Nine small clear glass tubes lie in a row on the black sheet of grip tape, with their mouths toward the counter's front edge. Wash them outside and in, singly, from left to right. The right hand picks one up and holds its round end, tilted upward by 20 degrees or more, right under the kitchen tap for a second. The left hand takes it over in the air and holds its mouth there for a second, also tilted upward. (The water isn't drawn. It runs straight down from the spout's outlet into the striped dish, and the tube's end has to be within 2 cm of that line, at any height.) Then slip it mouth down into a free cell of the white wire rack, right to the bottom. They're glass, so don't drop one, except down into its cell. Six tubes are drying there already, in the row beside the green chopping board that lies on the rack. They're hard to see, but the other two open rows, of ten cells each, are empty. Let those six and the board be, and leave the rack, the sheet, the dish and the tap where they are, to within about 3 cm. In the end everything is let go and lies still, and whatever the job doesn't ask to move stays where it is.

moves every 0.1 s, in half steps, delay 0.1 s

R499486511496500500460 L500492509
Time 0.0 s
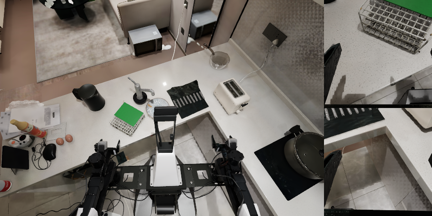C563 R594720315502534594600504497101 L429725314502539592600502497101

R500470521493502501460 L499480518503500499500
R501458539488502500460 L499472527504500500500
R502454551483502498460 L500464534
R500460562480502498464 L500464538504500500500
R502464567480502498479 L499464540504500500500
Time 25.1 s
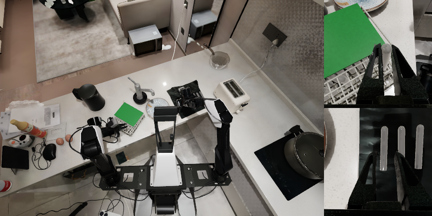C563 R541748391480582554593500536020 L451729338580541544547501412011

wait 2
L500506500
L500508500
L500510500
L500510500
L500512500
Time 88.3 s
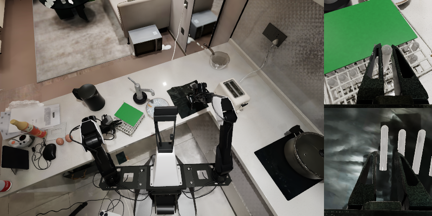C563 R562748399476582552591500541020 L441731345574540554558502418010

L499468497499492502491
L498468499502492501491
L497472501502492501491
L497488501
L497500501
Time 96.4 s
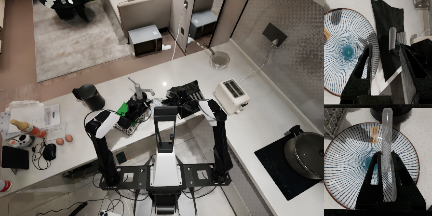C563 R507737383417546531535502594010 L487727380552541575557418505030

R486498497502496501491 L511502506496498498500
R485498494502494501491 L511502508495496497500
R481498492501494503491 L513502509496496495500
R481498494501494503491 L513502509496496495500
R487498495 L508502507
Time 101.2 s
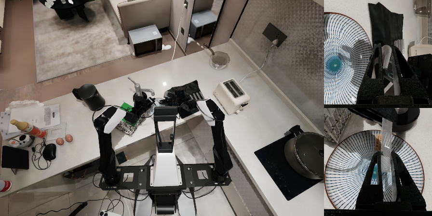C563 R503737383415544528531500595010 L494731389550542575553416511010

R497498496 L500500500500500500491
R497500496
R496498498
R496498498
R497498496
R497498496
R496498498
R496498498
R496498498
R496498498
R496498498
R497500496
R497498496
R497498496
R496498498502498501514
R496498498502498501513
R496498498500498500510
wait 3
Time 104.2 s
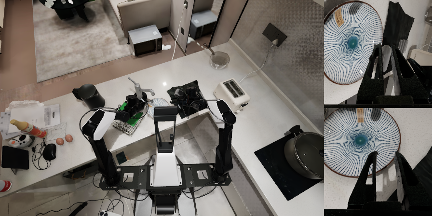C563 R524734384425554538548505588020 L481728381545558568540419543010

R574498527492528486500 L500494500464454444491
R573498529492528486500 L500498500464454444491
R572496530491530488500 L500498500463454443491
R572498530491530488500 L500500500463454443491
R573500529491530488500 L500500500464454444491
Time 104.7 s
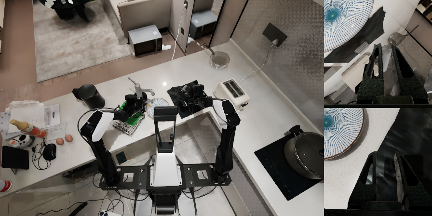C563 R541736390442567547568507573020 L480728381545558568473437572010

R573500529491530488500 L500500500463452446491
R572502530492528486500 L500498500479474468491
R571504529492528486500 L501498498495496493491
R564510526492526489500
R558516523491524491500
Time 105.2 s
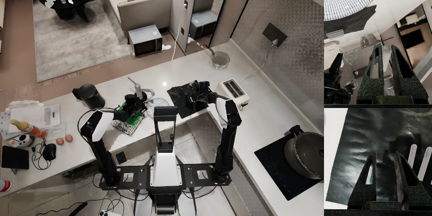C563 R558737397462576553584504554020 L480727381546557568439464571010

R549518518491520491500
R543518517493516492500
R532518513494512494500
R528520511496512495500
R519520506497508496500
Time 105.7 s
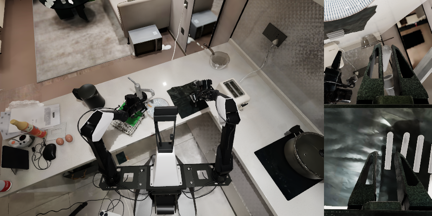C563 R567741400474581553591501542020 L480727381546558568439464571011

R512520502
R507518504
R506520501
R506518501
R504518500
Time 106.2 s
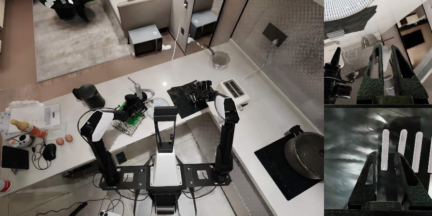C563 R568745401476582553591500541020 L480727381546558568440464571011

R506516501 L500500500521526532491
R504518500 L500500500544554565491
R506512501 L500500500549562572491
R504506500 L500500500548560572491
R506502501 L500500500549560572491
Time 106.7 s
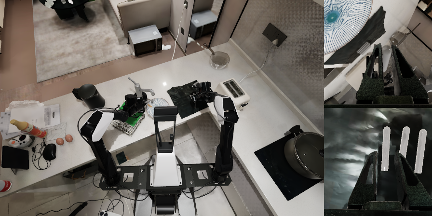C563 R568748401476582552591500541020 L481727381546557568492426567011

R505500503 L501502498549560572491
R505500503 L501502498548562574491
R506500501 L500502500548562574491
R504500500 L500502500548560572491
R505500503 L500502500548560572491
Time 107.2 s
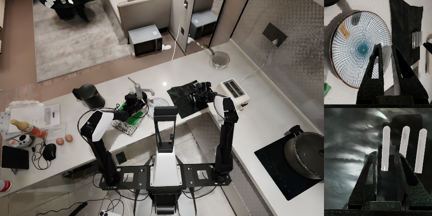C563 R568748401476582552591500541020 L481727381546557568572431510011

R504500502 L501502498548560574491
R504500502 L499504497548562574491
R504498502 L484494484530538541491
R504500502 L465486472510514510491
R504500502 L448478462508510502491
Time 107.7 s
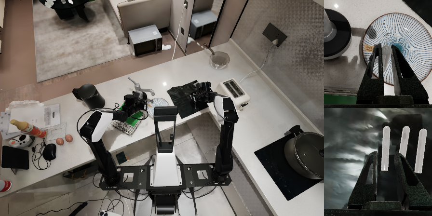C563 R568748401476582552591500541020 L479726380547557568587482454011

R504500502 L443478458509512500491
R504500502 L437484457511510501491
R504498502 L435490456511508501491
R504500500 L435494456510508503491
R504500500 L435496456510508503491
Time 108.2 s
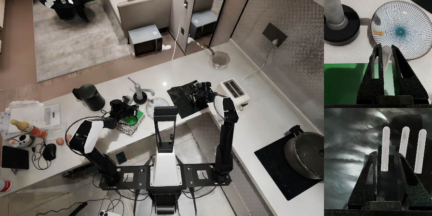C563 R568748401476582552591500540020 L466722369555551566581487443011

L435496456510508503491
L435500456510508503491
L434500457510508503491
L434504457508506502491
L438504459507504504491
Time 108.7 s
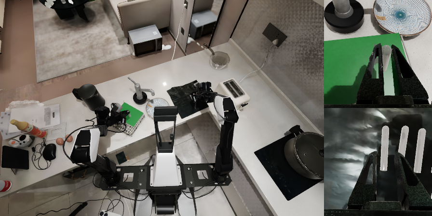C563 R569748401477582552592500540020 L452721358562545564573494432011

L440508460507504504491
L449508468505504503491
L455510473504502502491
L466510479502502501491
L468514483500502500491
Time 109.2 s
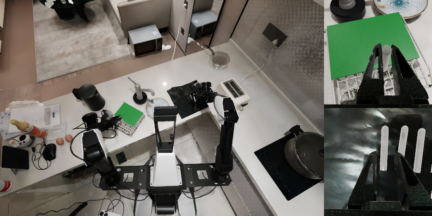C563 R569748401477582553592500540020 L441722349566542562568500427011

L475514487500502500491
L480516491498502499491
L489516494
L496518500498500499491
L500518500500502500491
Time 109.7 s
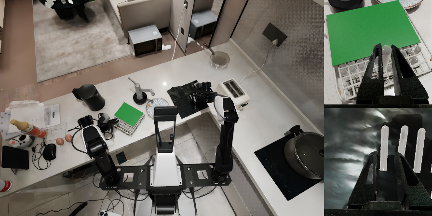C563 R569748401477582553592500540020 L437725346568542561566501425011

L502520496
L504520497496504498491
L505520498
L503514499
L503506499
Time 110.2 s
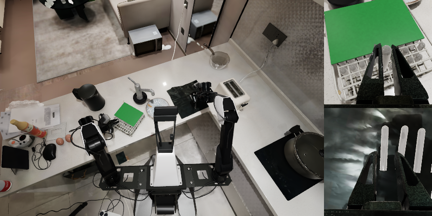C563 R569748401477582553592500540020 L437728346569542559565501424011

L503504499
L503504499
L503504499
L504504497
L504504497
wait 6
L500502500
L499504502502502501491
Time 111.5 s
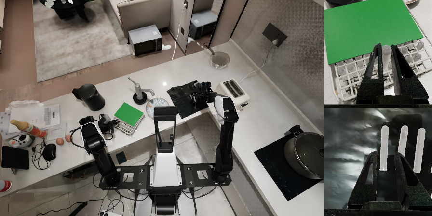C563 R569748401477582553592500540020 L437729346569542559565501424011

L500508500
L500508500
L500510500499502497491
L500510500498504499491
L500514500
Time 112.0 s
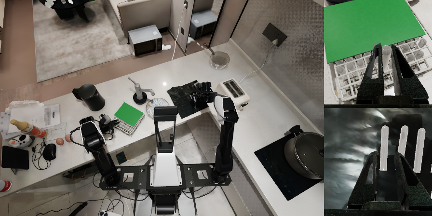C563 R569748401477582553592500540020 L437731346570542558563501423011

L502512501501502498491
L500510500
L501506498
hold
hold
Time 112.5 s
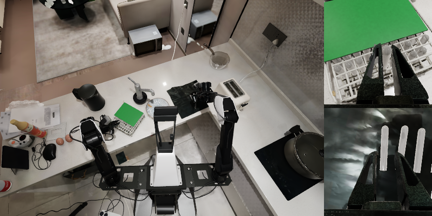C563 R569748401477582553592500540020 L437733346571542557562501422011

hold
R502514496 L500504500500502500491
R503528490 L500510500
R502536488 L500514500498504499491
R502538488 L500514500
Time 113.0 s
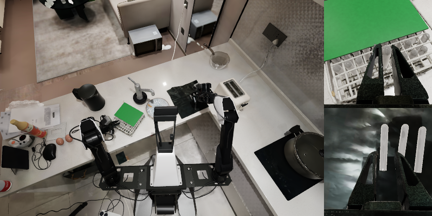C563 R569750400477581554592500540020 L437734346571542556561502421011

R501534494 L500512500
R502530496497502501500 L500510500
R501524498 L500510500500502500491
R499522497 L501512498
R499516497 L500508500
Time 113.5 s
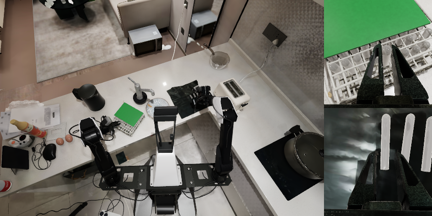C563 R570756399477582553592500539020 L437737346572542555560501420011

R499516497 L500508500500502500491
R498516499 L500508500
R498520499 L499510502
R499522497 L499510502500502500491
R499516497 L500508500
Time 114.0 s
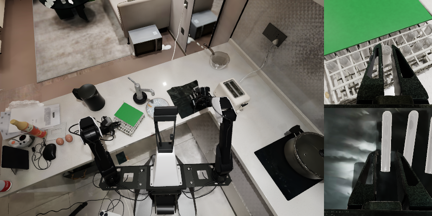C563 R570759399477581553592500539020 L437739346573542554559501419011

R501510498 L500504500
R500504500
hold
hold
hold
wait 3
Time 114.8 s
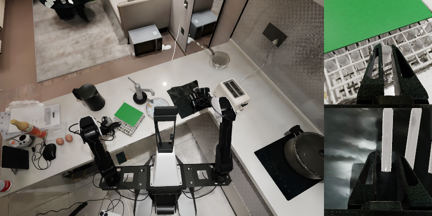C563 R570761399478582553592500539020 L437740346573542554559501419011

hold
hold
R501500498500498500480 L500500500500500500521
R500500500500498500480 L500500500500500500521
R502500501501500498490 L500500500500500500515
R500500500501500498490
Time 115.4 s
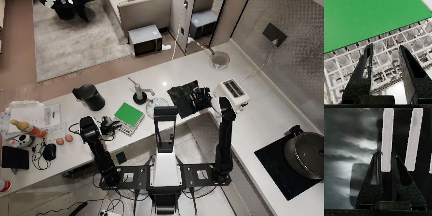C563 R570761399477582552592501539010 L437740346573542554559501419029

R500500500500500500490
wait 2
R501482498 L500482500500498500500
R500466500 L500464500500494500500
R497440501 L507442508498486499500
R494420503504498500491 L511434513497480496500
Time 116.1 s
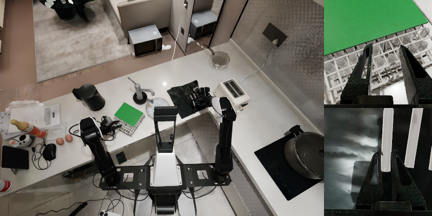C563 R570759398477583551592501539010 L438736346572542555562497421030

R470422500509490505491 L533446523496480491500
R447432494511482508491 L552466530486478483500
R432452486512476511491 L564480533485482478500
R430462482512476511491 L567484532486482476500
R428472481512476511491 L567490532483482477500
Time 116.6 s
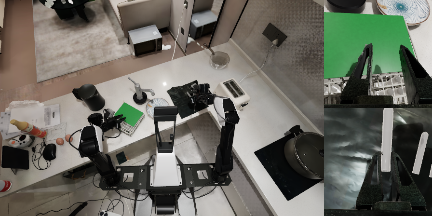C563 R560746397467578553587503550010 L446727354564540565576478439030

R424476481512474511491 L569494533481484476500
R424480481511474513491 L569498536480484473500
R425482479511474513491 L568498537480482473500
R426484480512474511491 L568502537479482475500
R425488479512474511491 L568500537480484473500
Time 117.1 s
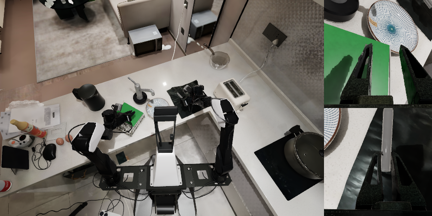C563 R543741393448569551573506568010 L461727363559540570579451462030

R425490479511474513491 L568500537480482473500
R425498479509474512491 L568502539479482475500
R425498479508474511491 L567500536481484476500
R423498478508474511491 L562500536483482477500
R428494481510476510491 L552502530484486480500
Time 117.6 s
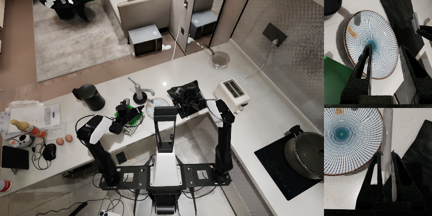C563 R525739388431559543556506583010 L476727373554540574570430486030

R433494484510478510491 L546504525486490483500
R444496485509482509491 L533502523489490487500
R449498488507484508491 L531502519490490490500
R458498489506486506491 L524500515491492491500
R465498492504488505491 L523500512493494492500
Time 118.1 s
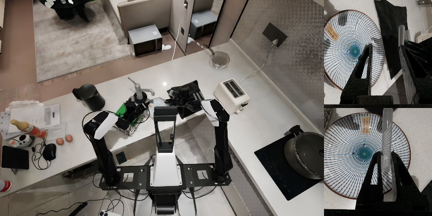C563 R512738384421550535541503591010 L485728379552541575560420502030

R472496494503490504491 L517500511494494494500
R474496493503492504491 L515502510496496495500
R477498492503492504491 L513500509497496494500
R481500494503494504491 L513502509494494494500
R488500498 L508500507497496496500
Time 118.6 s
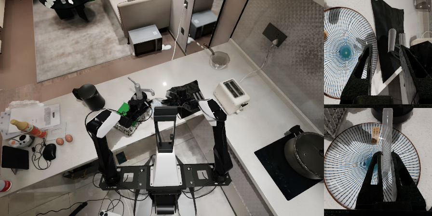C563 R506737383417547530535502594010 L488728381551542575556417508030

R487498495502496501491 L508498507497498496500
R484494496504494502491 L510500508496496495500
R482494495503494504491 L508500507
R482498495503494504491 L504502502
R487500495
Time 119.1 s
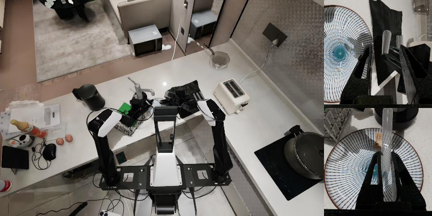C563 R503737382415545528532501595010 L490728383551542575553416511030

R492498498
R496498498
R496496498
R496496498
R496496498
R496498498
R496496498
R496496498
R496496498
R496498498
R496498498
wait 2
L505502507
L508506514
L508510514
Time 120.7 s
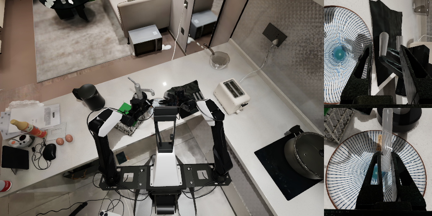C563 R502737382414544527530500595010 L491728383550542576553416511030

L508510511
L506508510
L506506510
L506508510
L505506512
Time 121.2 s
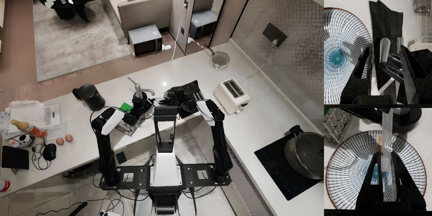C563 R502737382414544527530500595010 L493730386550542575553416512030

L505506512
L505506512
L501506507
L498504504
hold
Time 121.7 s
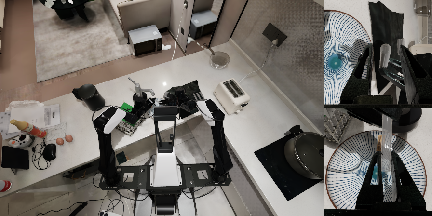C563 R502737382414544527530500595010 L494731388550542575553416512030

hold
hold
L497500501500500500471
L497500501500500500471
L500500500500500500484
L500500500500500500491
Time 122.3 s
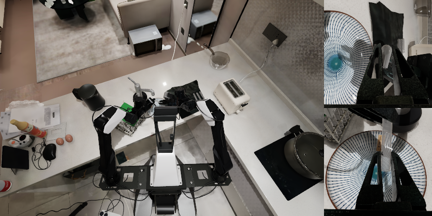C563 R502737382414544527530500595010 L494731388550542575553416512011

L500500500500500500491
L500500500500500500491
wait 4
R500500500500500500514
R500500500500500500513
R500500500500500500510
hold
hold
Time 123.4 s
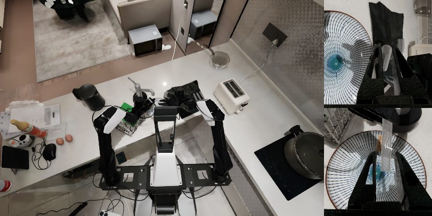C563 R502737382414544527530500595020 L494731388550542575553416512010

hold
R516492495
R530484491
R551476494499506497500 L484496491492496498491
R568470501497510496500 L469490485482492495491
R577474510496516495500 L454478484479488493491
R579482518493522492500 L449472481479486493491
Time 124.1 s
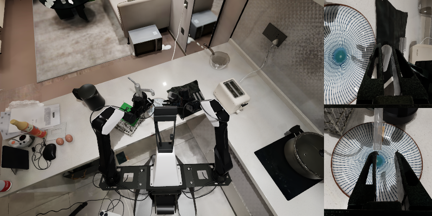C563 R511735380416546528533502595020 L491732386549548573551416521010

R577490522492526489500 L448474478477486492491
R576492523492528489500 L448474478477488492491
R575494525491528491500 L468478492471472470491
R574496527490528490500 L486484501466454450491
R576498528491528488500 L499494502464452444491
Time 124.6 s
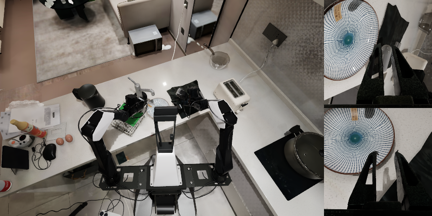C563 R527734385427555541552506585020 L481727382545558568528419551010

R576498528491528488500 L500498500464454444491
R575496530492530489500 L500498500464454444491
R572496530492530489500 L498496499464452444491
R572500530490530490500 L497496501464452444491
R572500530490530490500 L499496502464454444491
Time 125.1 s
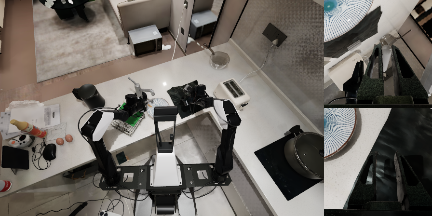C563 R544736391444566550571507570020 L481727382546558568460445573010

R575502530491528488500 L500498500481474469491
R573504529491528488500 L499498502497494494491
R573506529491530488500
R572512528488530489500
R564516524488526489500
